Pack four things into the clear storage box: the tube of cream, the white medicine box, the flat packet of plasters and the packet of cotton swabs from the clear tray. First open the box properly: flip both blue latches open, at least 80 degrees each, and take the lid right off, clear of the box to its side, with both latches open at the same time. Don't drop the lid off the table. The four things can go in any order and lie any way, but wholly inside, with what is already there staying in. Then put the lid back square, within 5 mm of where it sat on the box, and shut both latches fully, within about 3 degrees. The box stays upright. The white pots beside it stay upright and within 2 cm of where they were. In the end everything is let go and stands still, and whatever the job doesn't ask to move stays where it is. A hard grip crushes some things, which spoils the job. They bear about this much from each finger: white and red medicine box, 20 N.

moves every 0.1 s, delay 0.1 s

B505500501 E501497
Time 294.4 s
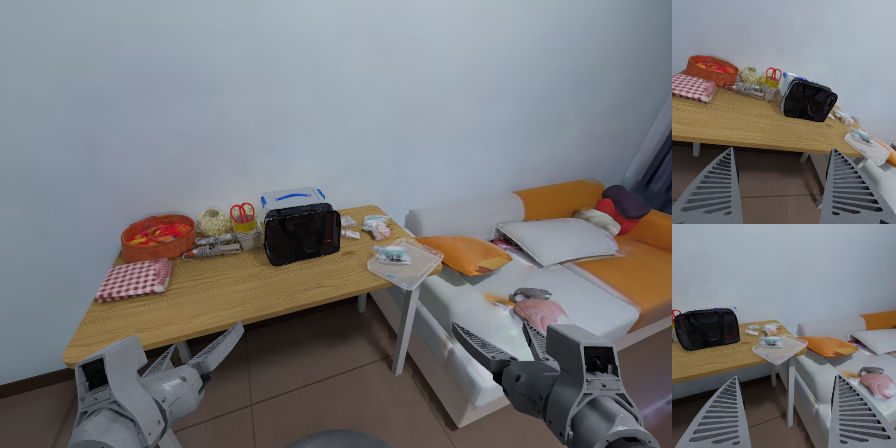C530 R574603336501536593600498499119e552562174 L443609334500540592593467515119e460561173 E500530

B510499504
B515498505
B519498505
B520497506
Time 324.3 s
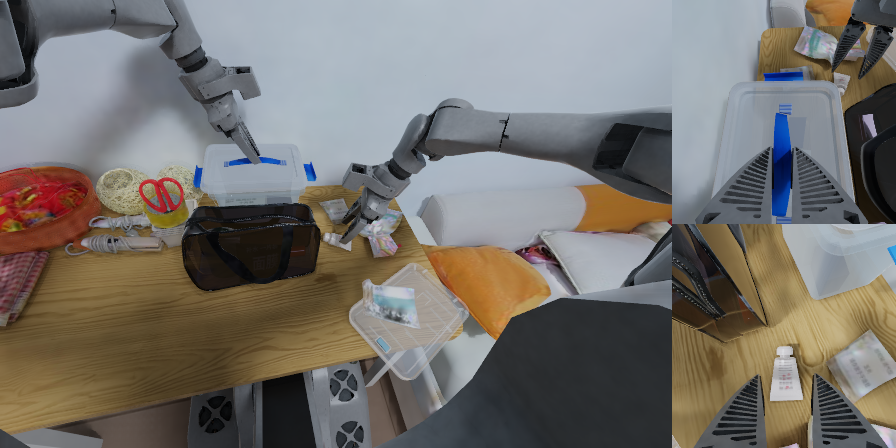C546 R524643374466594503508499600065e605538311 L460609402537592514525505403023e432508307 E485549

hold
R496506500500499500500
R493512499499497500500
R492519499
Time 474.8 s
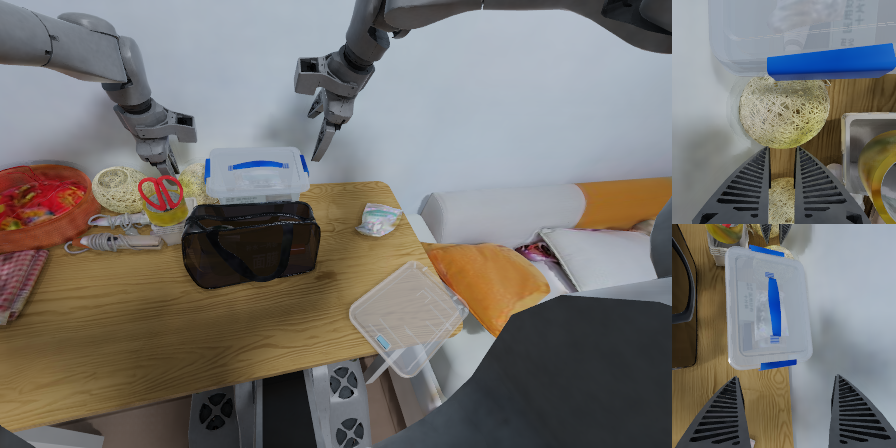C548 R496595409472590535482460590119e586506331 L403635400492597524529526408032e417512304 E485549

L499495499
L500496499499498500500
L501495499499497500500
L503493500500497500500
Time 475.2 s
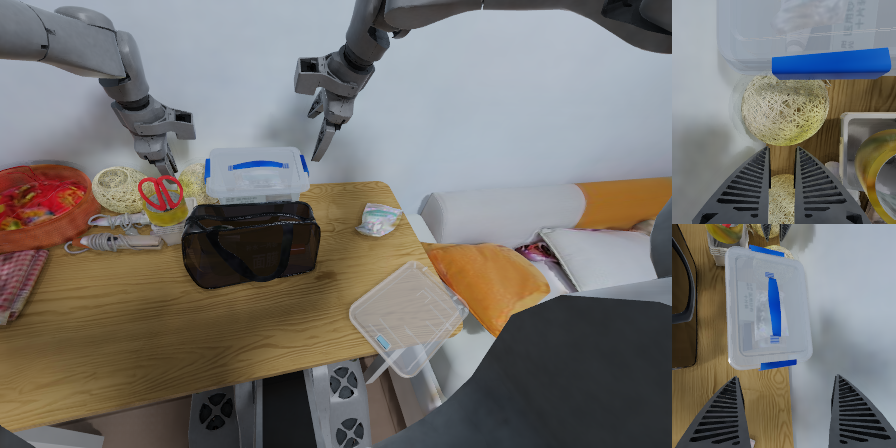C548 R496595409472590535482460590119e586506331 L402633400492597524531525408032e416511304 E485549

L503493500500497500500
L502493501500497499500
L502493501
L502493500500497500500
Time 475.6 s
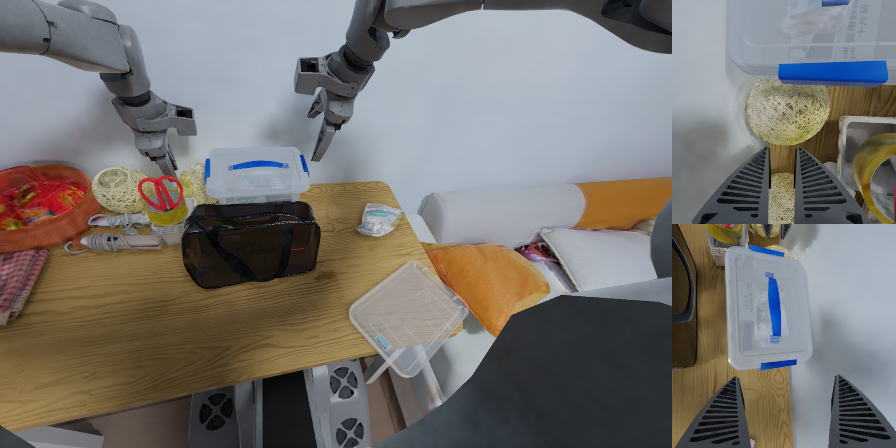C548 R496595409472590535482460590119e586506331 L403631400491597523534525409032e417509304 E485549

L504494500500497500500
L507496501500497500500
L507496501500497500500
L507497501500497499500
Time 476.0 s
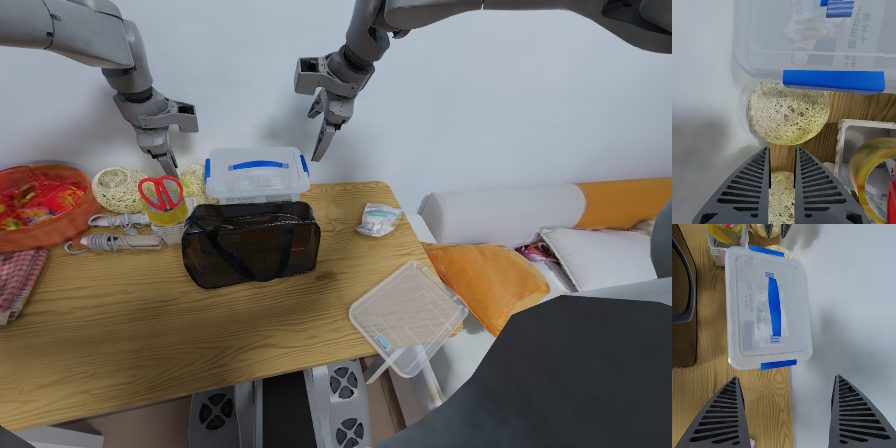C548 R496595409472590535482460590119e586506331 L405629400490597523537525411032e418508304 E485549

L507497501
L506497501500497500500
L506496500500497500500
L507497501500497500500
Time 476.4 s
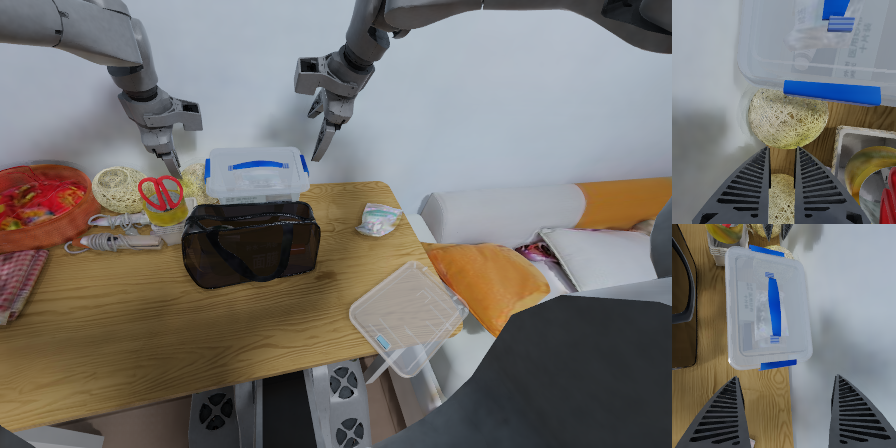C548 R496595409472590535482460590119e586506331 L407628400489597522540525412032e419508304 E485549

L507498501
L507499501500498500500
L507499500500497500500
L508499500
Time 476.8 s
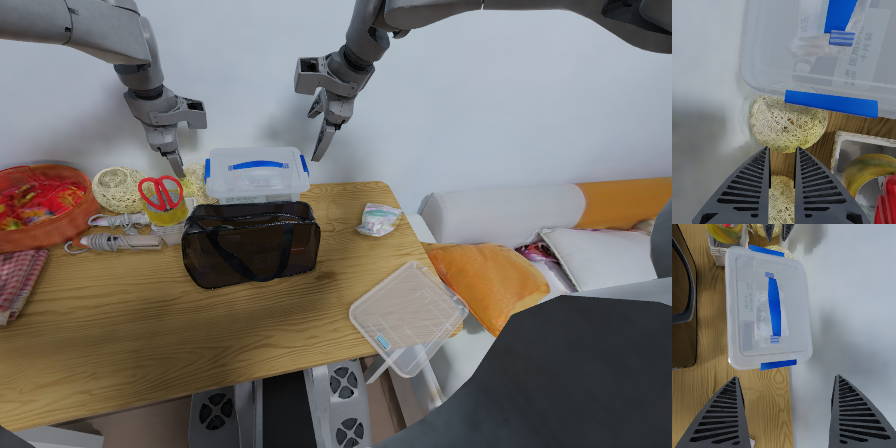C548 R496595409472590535482460590119e586506331 L409628401488597522543525413032e421507305 E485549

L508500500500498499500
L507500500500498499500
L505501499
L505500500500498500500
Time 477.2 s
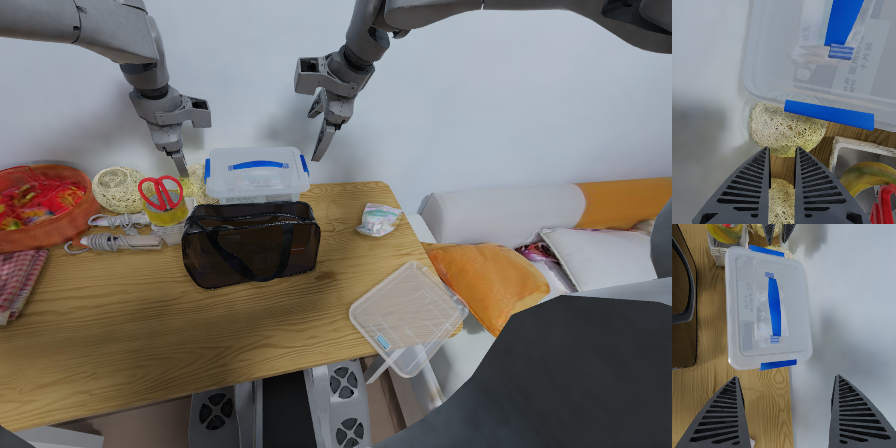C548 R496595409472590535482460590119e586506331 L411627401488597523545525414032e422507305 E485549

L506500500500497500500
L508500499
L507501499499498500500
L507500500499497500500
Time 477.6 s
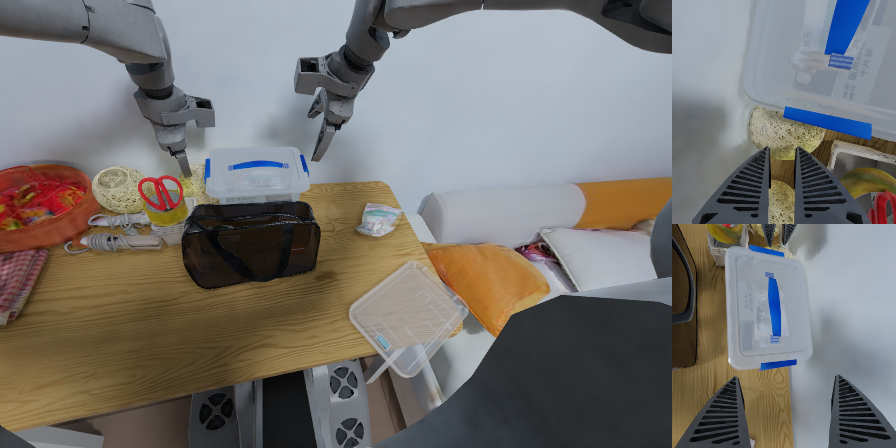C548 R496595409472590535482460590119e586506331 L413627401487597522547526415032e423507306 E485549

L508500499
L508501498499498499500e501503501
L506501498
L501506497
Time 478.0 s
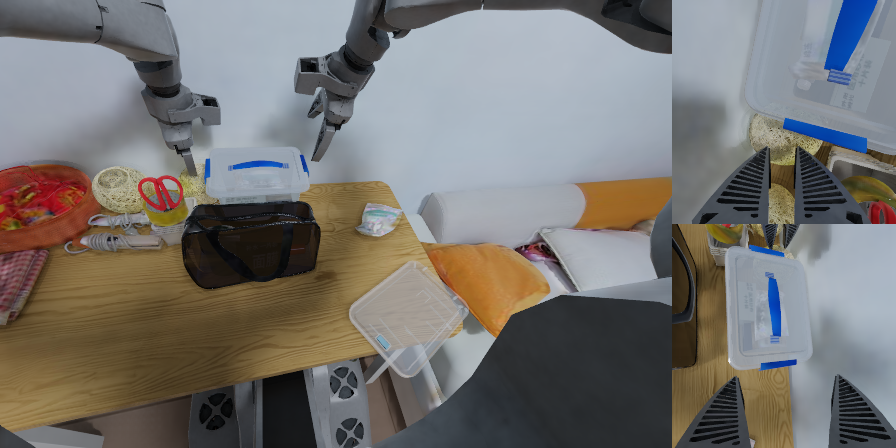C548 R496595409472590535482460590119e586506331 L415627402487597522549525416032e425508307 E485549

L499506499
L500506500
L502505500
L502506500
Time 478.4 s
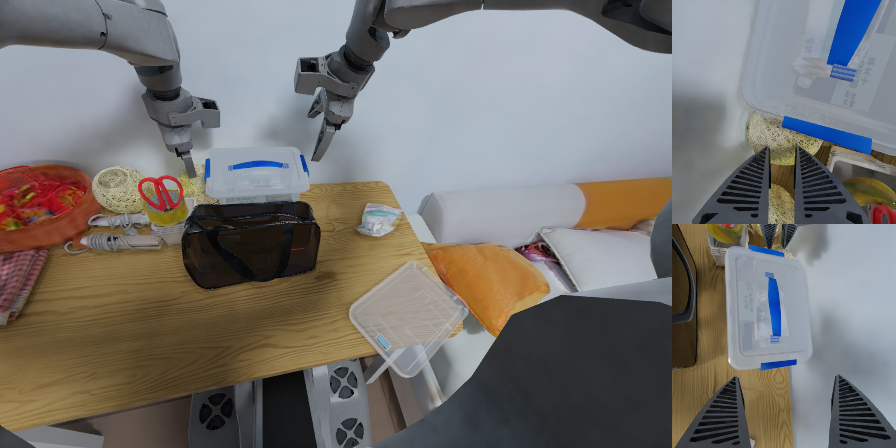C548 R496595409472590535482460590119e586506331 L414628402487597521550525417032e426510307 E485549

L502506500
L502505500
L502504501
L502504501
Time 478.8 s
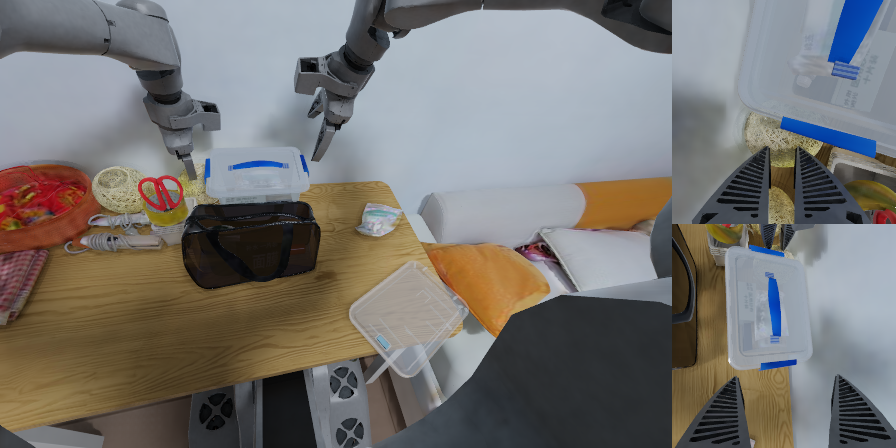C548 R496595409472590535482460590119e586506331 L414630402487597521550525417032e427511308 E485549

L502505500
L502504500
L502504500
L500500500
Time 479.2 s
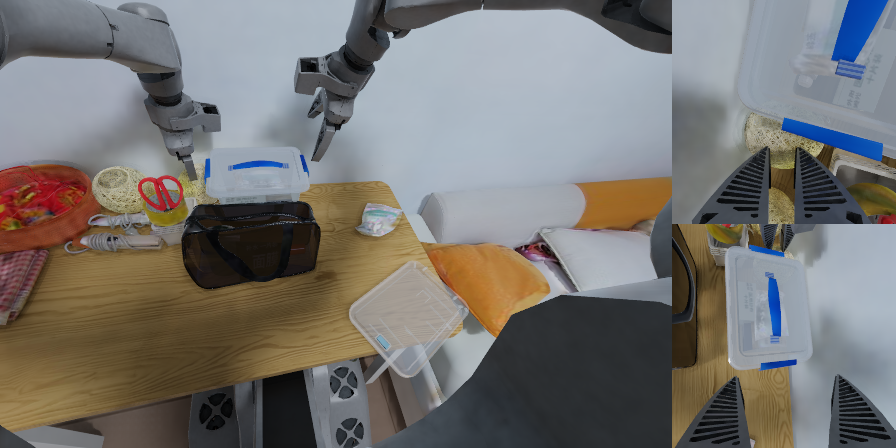C548 R496595409472590535482460590119e586506331 L414631403487597521550525417032e427512308 E485549

L500500500
hold
hold
L501501499
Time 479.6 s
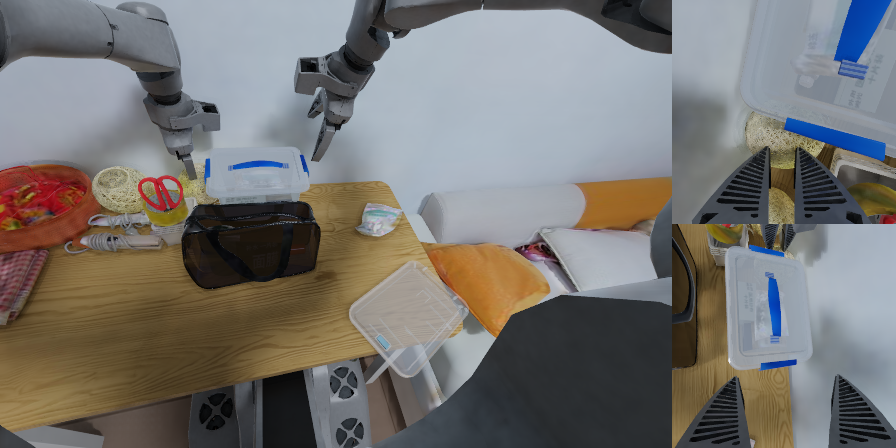C548 R496595409472590535482460590119e586506331 L414631403487597521550525417032e428512308 E485549

L501501499
hold
hold
L498501498
L495501496
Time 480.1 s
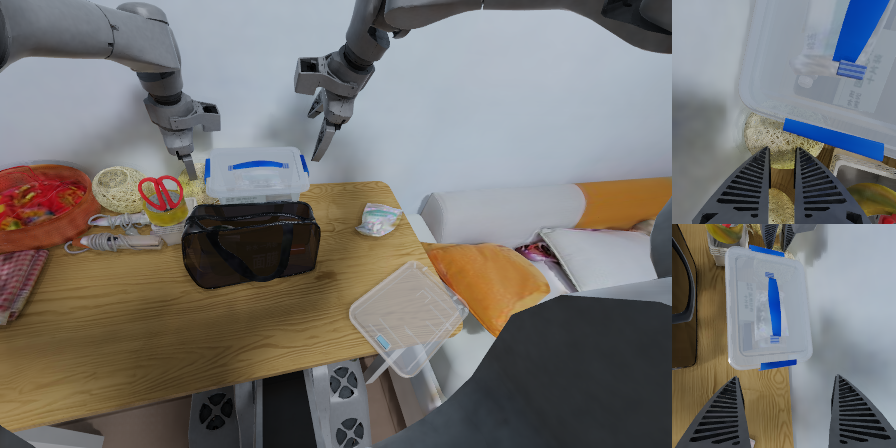C548 R496595409472590535482460590119e586506331 L414631402487597521549524416032e427512308 E485549

L492500496
L490499496
L490499496
L491499496
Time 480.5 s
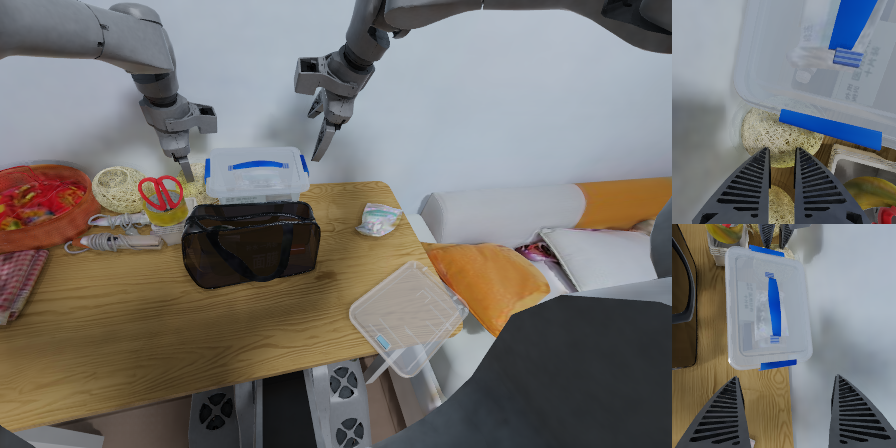C548 R496595409472590535482460590119e586506331 L412632401488597521549524416032e424511307 E485549

L491499496
L490499496
L490499496
L491500496
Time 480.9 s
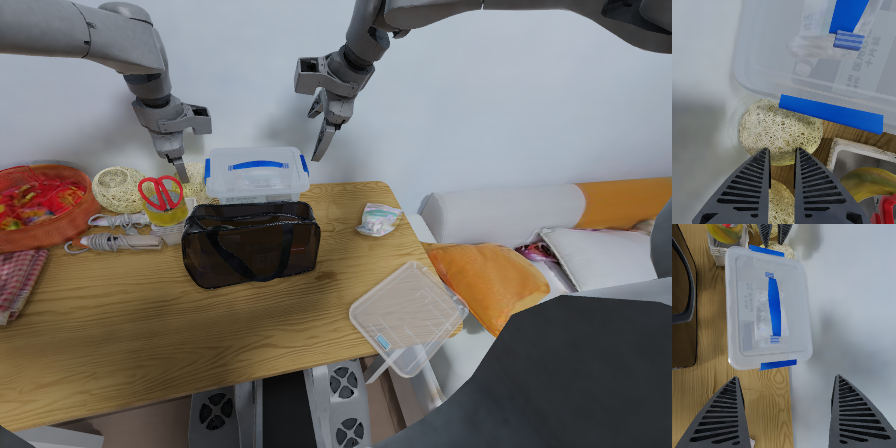C548 R496595409472590535482460590119e586506331 L409632399488597521549524416032e421510306 E485549

L491500495
L491500495
L491500495
L492500495
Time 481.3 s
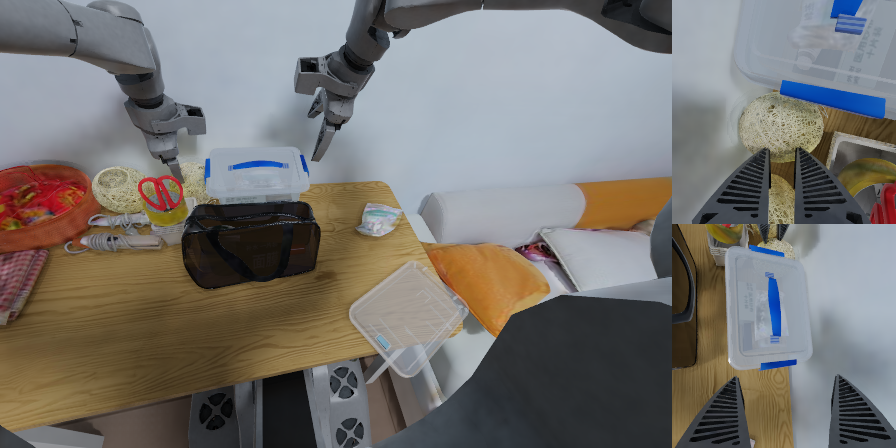C548 R496595409472590535482460590119e586506331 L406631398487597521549525416032e418510304 E485549

L494499496
L494499496
L494500496
L494500496
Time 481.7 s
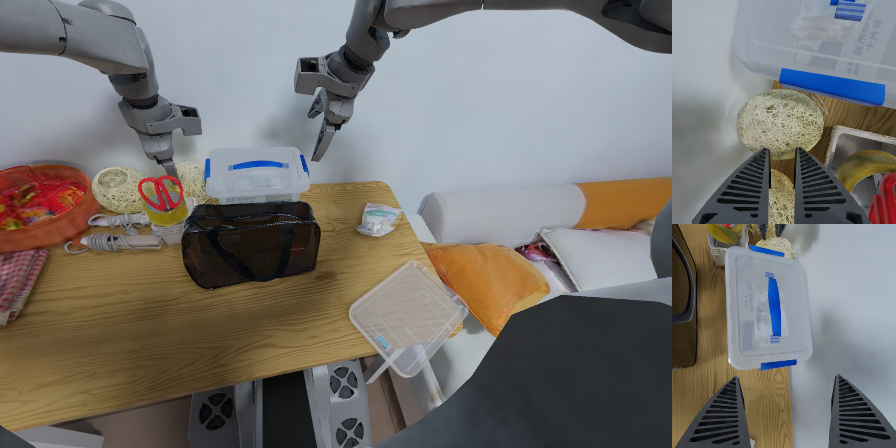C548 R496595409472590535482460590119e586506331 L405631396487597521549525416032e417509304 E485549

L496500498
L498500499
L499499499
hold
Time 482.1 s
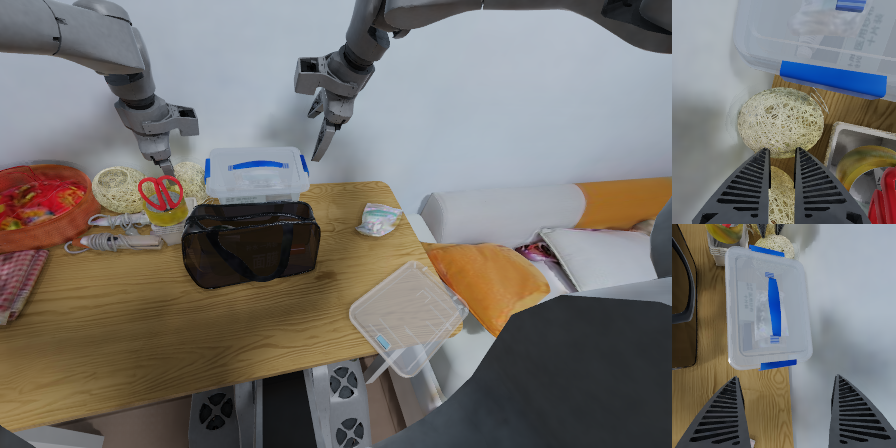C548 R496595409472590535482460590119e586506331 L404631396487597521549525416032e416509303 E485549

L500500500
hold
hold
hold
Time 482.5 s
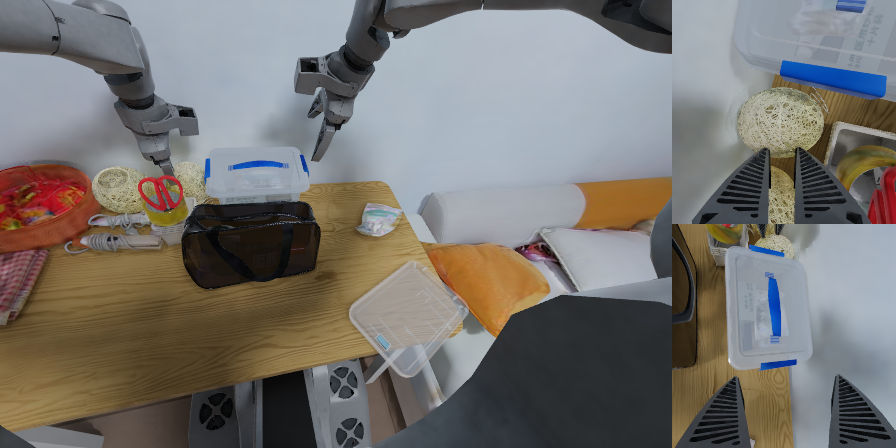C548 R496595409472590535482460590119e586506331 L404631396487597521549525417032e416509303 E485549

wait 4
L498501499
L496501499
L495501498
L495501498
L495501499
L496501499
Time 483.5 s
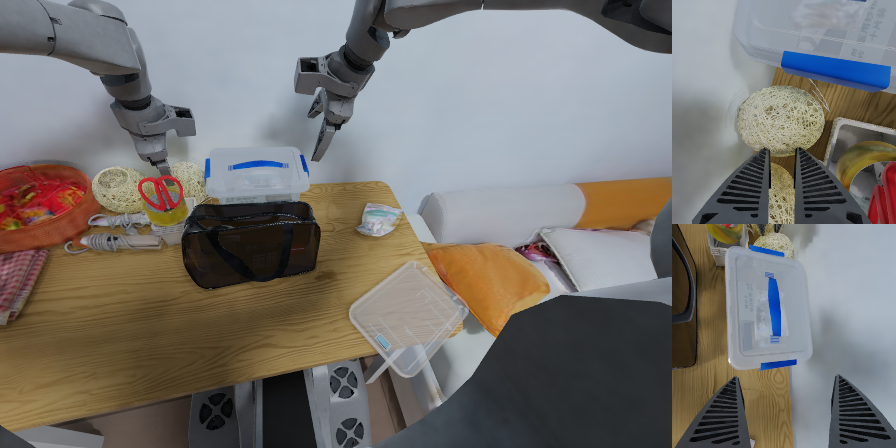C548 R496595409472590535482460590119e586506331 L402632395487597521550525417032e415509303 E485549

L495501499
L495502499
L496502500
L496502499
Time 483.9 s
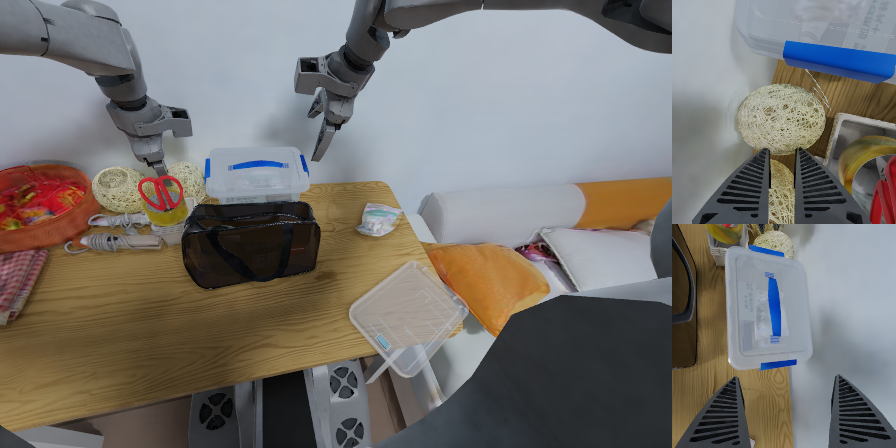C548 R496595409472590535482460590119e586506331 L400632395487597521550525417032e414509302 E485549

L495502498
L495502499
L495502500
L495502499
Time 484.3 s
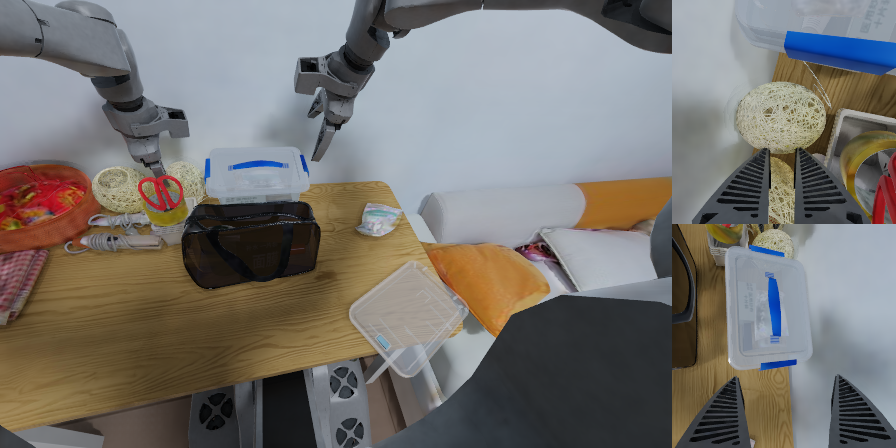C548 R496595409472590535482460590119e586506331 L398633394487597521550525417032e413509302 E485549

L495503498
L495503498
L495503499
L495502499
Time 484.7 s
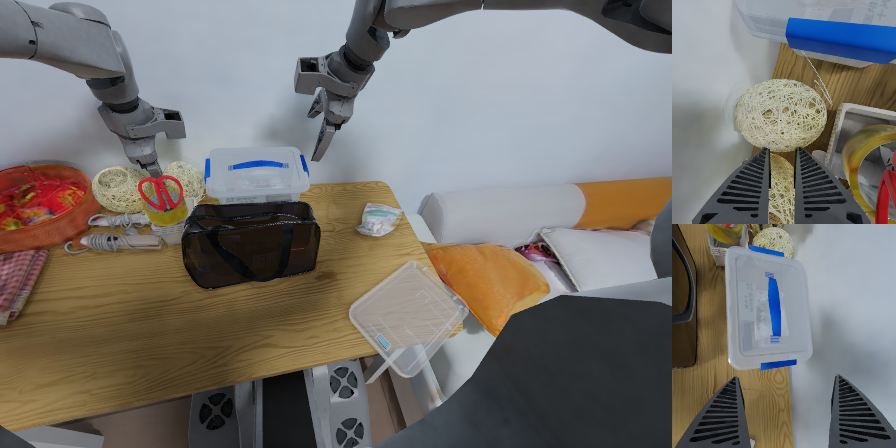C548 R496595409472590535482460590119e586506331 L396633393487597521550524417032e412510301 E485549

L497501500
hold
hold
hold
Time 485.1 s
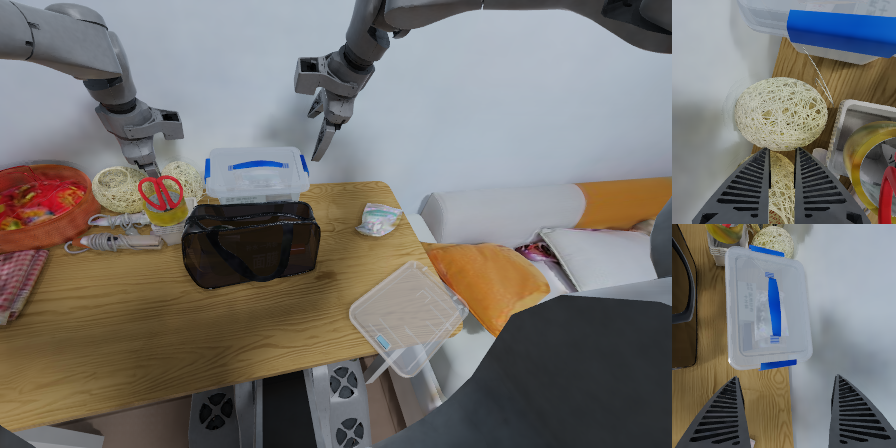C548 R496595409472590535482460590119e586506331 L395634393487597521550525417032e412510301 E485549

L499502500
L497503500
L496503500
L496503500
L497503500
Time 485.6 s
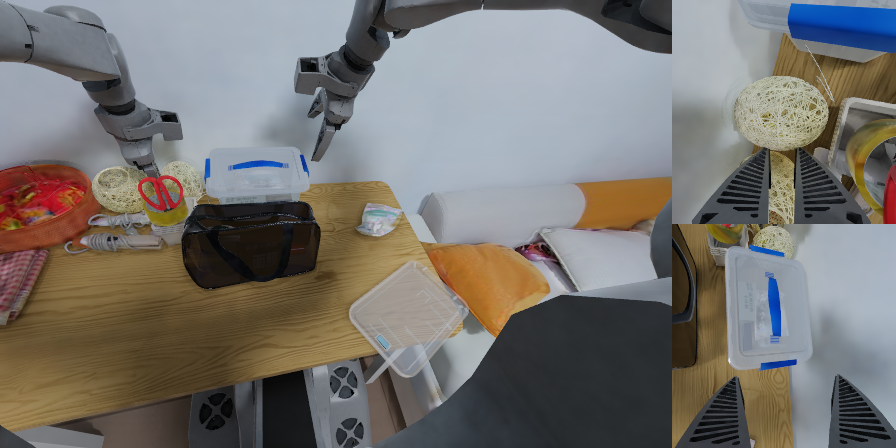C548 R496595409472590535482460590119e586506331 L394635393487597521549525417032e412510301 E485549

L497503499
L497503499
L497503499
L498502500
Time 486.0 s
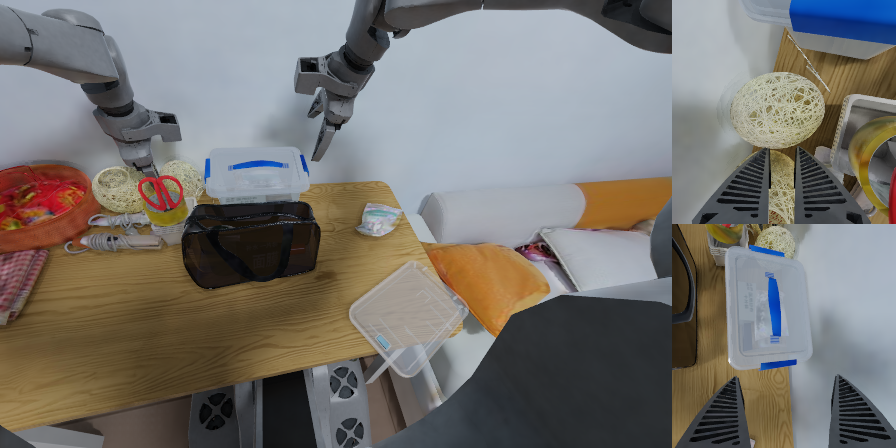C548 R496595409472590535482460590119e586506331 L393635393487597521549525417032e411511301 E485549

hold
hold
hold
hold
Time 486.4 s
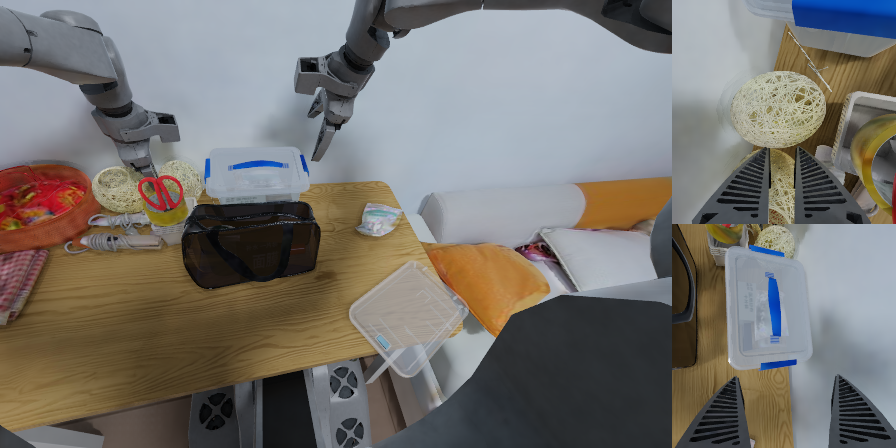C548 R496595409472590535482460590119e586506331 L393636393487597521550525417032e411511301 E485549

L500497499
L499493498
L497486498
L496482498
L496474499
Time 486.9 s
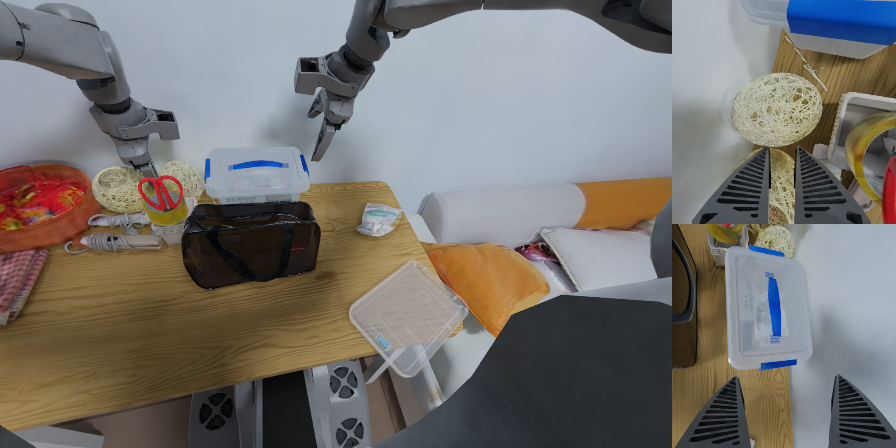C548 R496595409472590535482460590119e586506331 L393632392488597521549524416032e410508300 E485549

L497467500
L499464503502500500500
L501465504503501499500
L504468505507506497500
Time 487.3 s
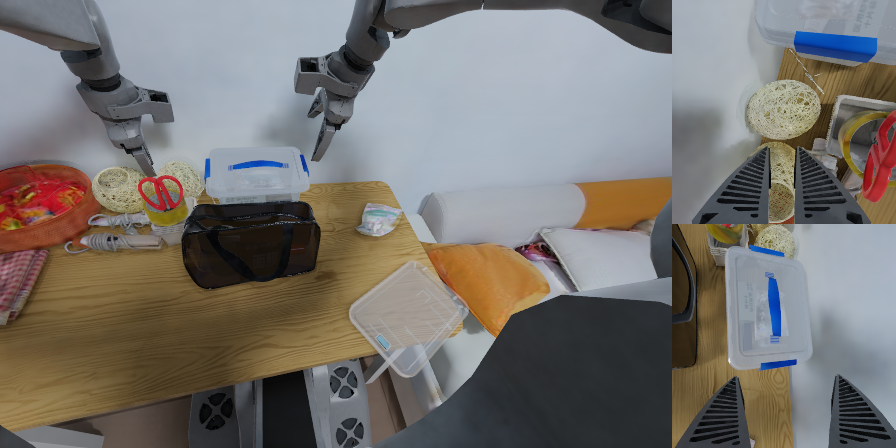C548 R496595409472590535482460590119e586506331 L394620393489597523548525416032e406501295 E485549

L507470507511510496500
L510472508513512494500
L512473509513512494500e465499463
L517472506510509495540e475500472
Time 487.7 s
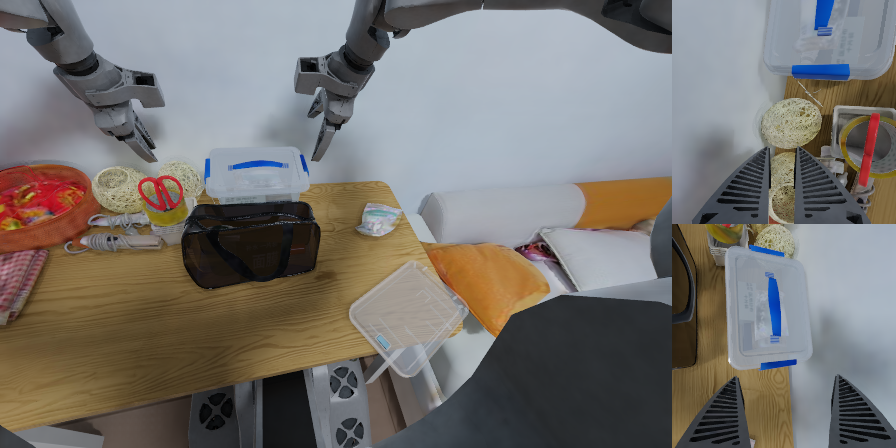C548 R496595409472590535482460590119e586506331 L399610396499593537537535414032e397497286 E485549

L522478499506505497540
L528476499504502499540
L531474498502500499540
L533474497500500500539
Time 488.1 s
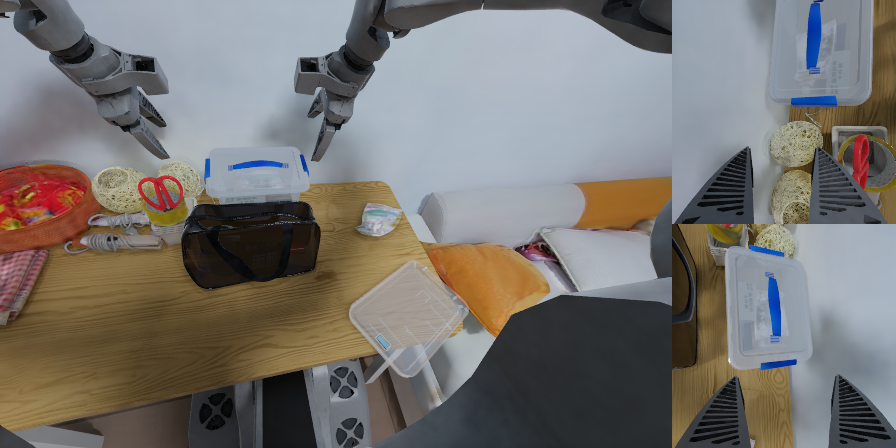C548 R496595409472590535482460590119e586506331 L409601395505590544532540414089e392495279 E485549

L534474497500500500521
L521484498501500500507
L505494500
hold
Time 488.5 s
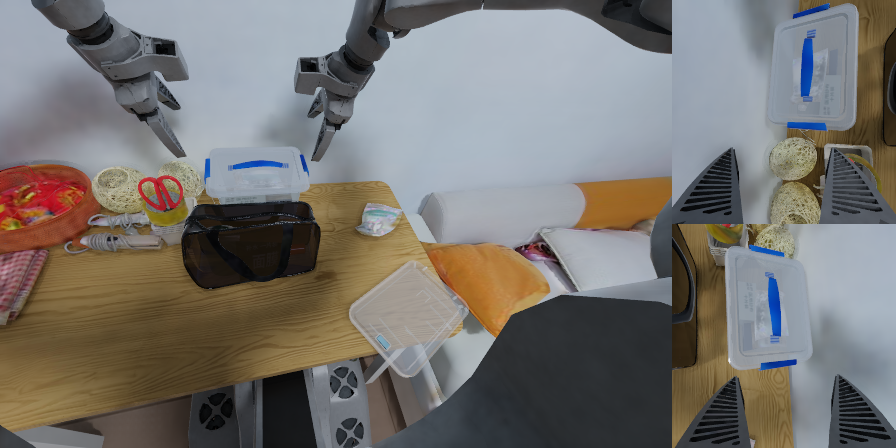C548 R496595409472590535482460590119e586506331 L420594394506590544531540414118e393491279 E485549

L498498501
L498498501
L498498500
hold
hold
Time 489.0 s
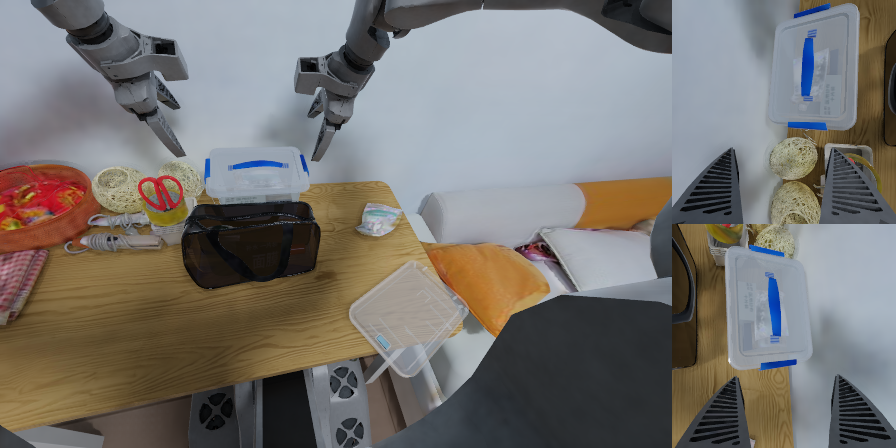C548 R496595409472590535482460590119e586506331 L419593394505589544532541414118e393491279 E485549

hold
hold
hold
hold
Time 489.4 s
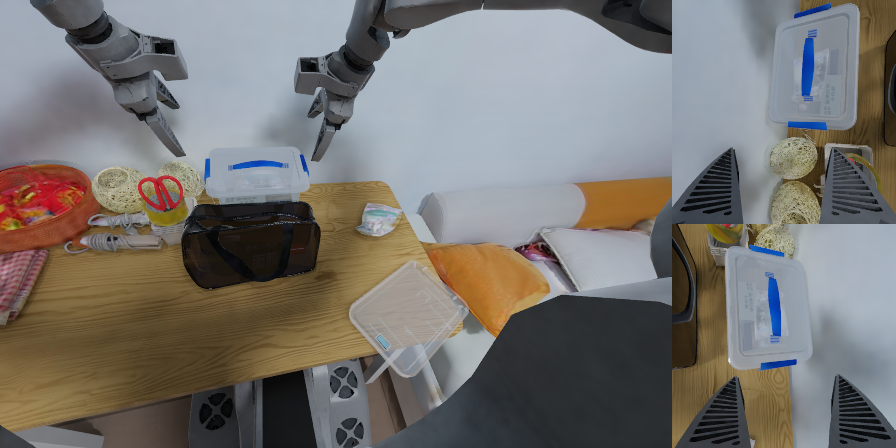C548 R496595409472590535482460590119e586506331 L419593394505589544532541414118e393491279 E485549

hold
hold
hold
hold
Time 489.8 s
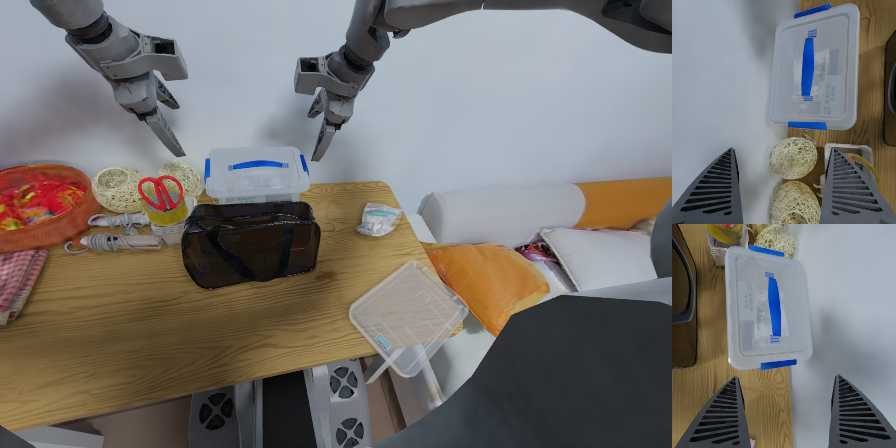C548 R496595409472590535482460590119e586506331 L419593394505589544532541414118e393491279 E485549

hold
hold
hold
hold
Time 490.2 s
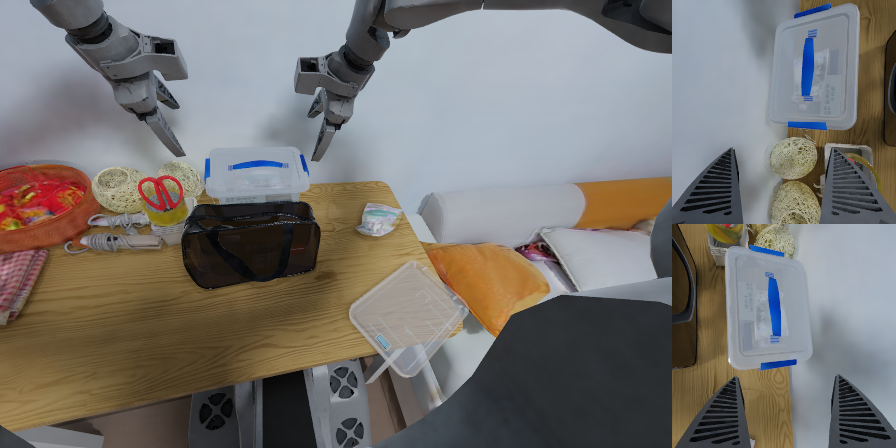C548 R496595409472590535482460590119e586506331 L419593394505589544532541414118e393491279 E485549

done
